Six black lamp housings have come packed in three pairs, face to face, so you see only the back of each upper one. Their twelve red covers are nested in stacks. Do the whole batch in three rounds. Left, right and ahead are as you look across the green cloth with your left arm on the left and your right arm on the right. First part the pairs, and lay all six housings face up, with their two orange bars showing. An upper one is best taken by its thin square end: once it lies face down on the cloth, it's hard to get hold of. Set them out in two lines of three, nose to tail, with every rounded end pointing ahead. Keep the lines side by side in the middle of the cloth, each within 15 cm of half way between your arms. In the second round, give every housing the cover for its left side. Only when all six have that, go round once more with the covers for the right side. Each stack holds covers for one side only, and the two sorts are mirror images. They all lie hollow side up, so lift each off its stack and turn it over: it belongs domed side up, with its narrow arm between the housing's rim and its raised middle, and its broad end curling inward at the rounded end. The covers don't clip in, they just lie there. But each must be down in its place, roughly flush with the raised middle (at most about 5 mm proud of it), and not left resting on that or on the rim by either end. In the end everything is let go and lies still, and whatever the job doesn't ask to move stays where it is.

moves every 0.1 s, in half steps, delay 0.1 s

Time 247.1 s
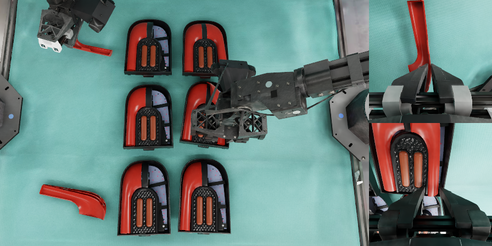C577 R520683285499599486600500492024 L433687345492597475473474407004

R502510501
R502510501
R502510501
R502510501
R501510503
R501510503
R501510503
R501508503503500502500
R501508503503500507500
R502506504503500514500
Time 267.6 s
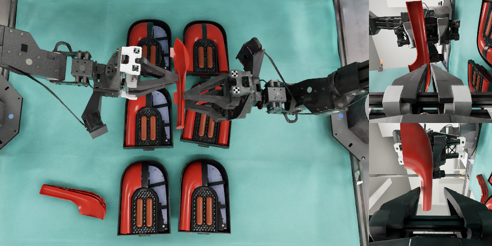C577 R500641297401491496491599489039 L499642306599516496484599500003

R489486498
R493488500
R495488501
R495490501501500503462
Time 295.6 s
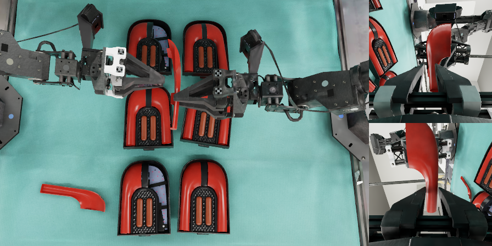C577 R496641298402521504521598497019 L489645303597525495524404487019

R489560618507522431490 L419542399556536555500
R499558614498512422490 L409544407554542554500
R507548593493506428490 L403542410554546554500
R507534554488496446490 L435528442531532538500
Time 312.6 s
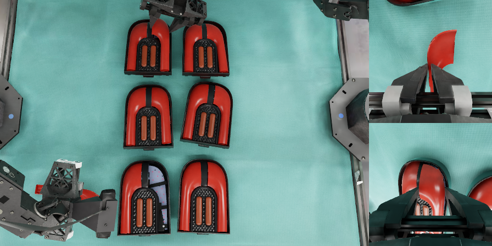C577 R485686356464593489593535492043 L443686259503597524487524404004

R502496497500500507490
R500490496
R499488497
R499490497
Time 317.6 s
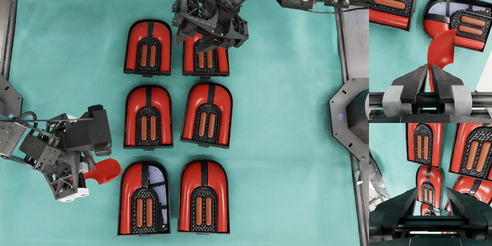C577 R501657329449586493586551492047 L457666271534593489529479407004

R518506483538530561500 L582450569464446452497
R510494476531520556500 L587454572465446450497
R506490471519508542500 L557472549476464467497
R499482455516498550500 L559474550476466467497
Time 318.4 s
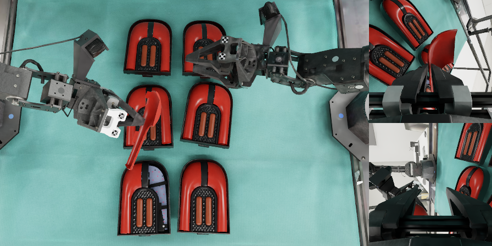C577 R503645314405527517527596497047 L484652291582557491546426451003

R525482417496472533500 L554488547467480466497
R523492435495478523500 L555484552462484458497
R522500441496480518500 L557478560452482452497
R515514467499488506500 L539482554455486459497
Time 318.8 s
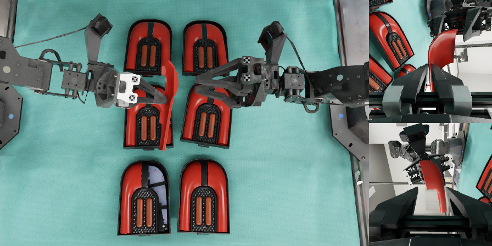C577 R506637300400502502502600496047 L496647301595530494529406484003

R512522484 L524484541463492465497
R507524493 L511494521481496481497
R506526494501500494500 L503502511494498491497
R508524495501500494500 L500508504
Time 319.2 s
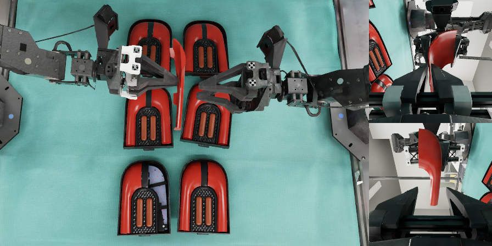C577 R507636299400500500500600495047 L499644306599515494515401500003

R506524494501498494500 L500508504
R506518494 L500508504
R504512498 L500508504
R501506498 L500508504
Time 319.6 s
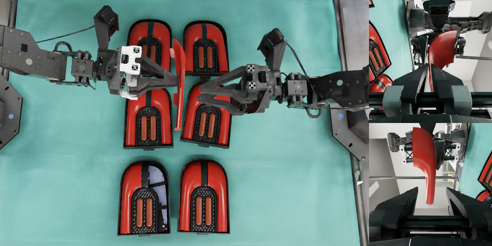C577 R508639299400502499502600495047 L499644306599514494514401500003

L501506503
L501500503
L499500502
hold
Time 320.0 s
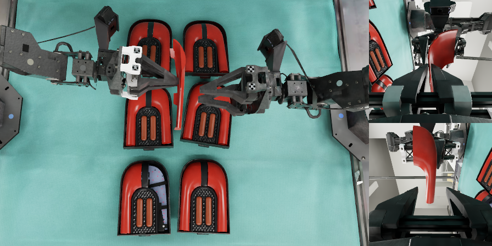C577 R508639299400503499503600496047 L499645306599515495515401500003

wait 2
R486498496498502499494
R471498490498502496494
R451494484496500495494
R438490483
R447490491
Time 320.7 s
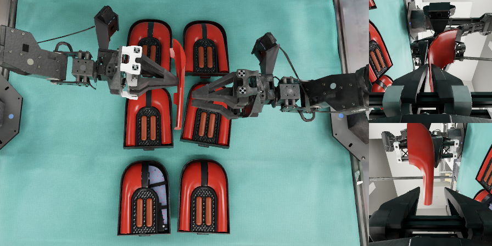C577 R503640297400506499506600495040 L499645306599515495515401500003

R463488496
R478488501
R487488502
R491488499
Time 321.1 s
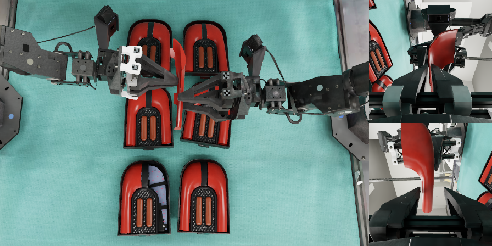C577 R498641296400507499507600494039 L499645306599515495515401500003

R493488500
R493488500499502502462
R493488500497500501462
R495492501497500501476
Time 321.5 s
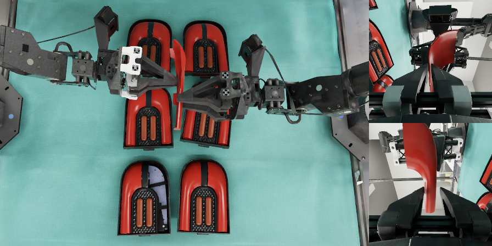C577 R498640296400506499506600494022 L499646306599515495515401500003

R497494501499500502482 L503494499
R497494501499500502482 L503494499
R497494501499500502482 L503494499
R497494501 L503494499498500499514
R497494501 L503494499498500499507
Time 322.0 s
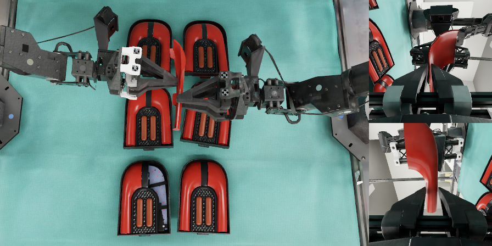C577 R497640296400507499507600494019 L499646306599516495516401500004

R499496502 L503494499
L503494499
hold
hold
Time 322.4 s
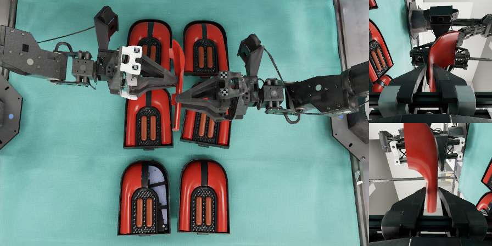C577 R497639296400506499506600494019 L499646306599515495515401500009

hold
L476496502502500501507
L451492503501500503507
R492508486497496489490 L417494513505490522508
R483518471494494475490 L396498521508480540505
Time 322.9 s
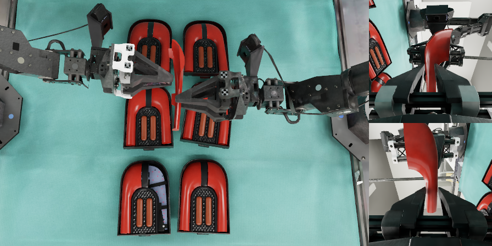C577 R497640295400507499507600493019 L495643307599515495516401500016

R477530442493488454490 L380506516506478555500
R477534415491482438490 L372518502502482562500
R487534403491482427490 L361528486498490564500
R499530406495484424490 L353534476494496564500
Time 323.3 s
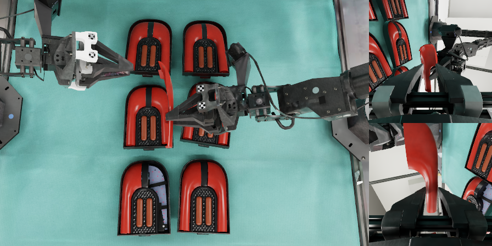C577 R492647287407536491537592489019 L474640310590542508542409501020

R510522410496488422490 L349538464489502561500
R516520416498490422490 L349540460488506558500
R513528417502488419490 L361542460489510552500
R508532418502488419490 L370542460491512549500
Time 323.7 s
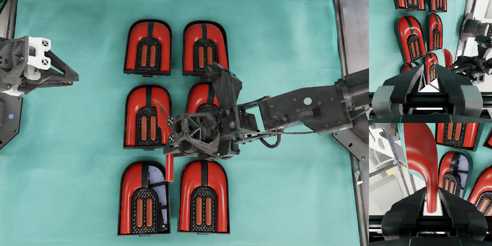C577 R492653272434574484575565491019 L448641304573568505568427506020

R492550413498488419490 L409538473494510536500
R477566407496486418490 L443532482498510527500
R481582411494484426490 L474528493499506518500
R492586418491480434490 L488526497499502513500
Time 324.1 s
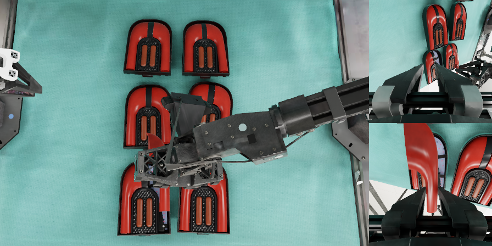C577 R489666256483596479599516497019 L433643300562578498578438504020

R499568443493484458490 L496524500501500510500
R505548465495490478490 L497524501501500510500
R504516482497496493490 L499524502501500510500
R503498488 L497524501501502510500
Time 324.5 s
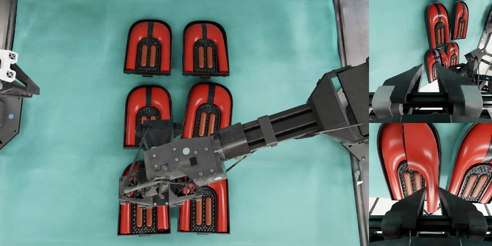C577 R488678250503597476600497503019 L433643300562579498579438504020

R503488488 L497520501502502508500
R505488489 L500512500501500505500
R505488489 L500506500
R505488489
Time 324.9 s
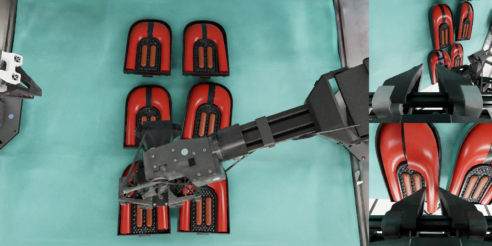C577 R488678250503597476600497503019 L433645300559581498581441504020

R502490492
R501490494
R500490496
R500494500
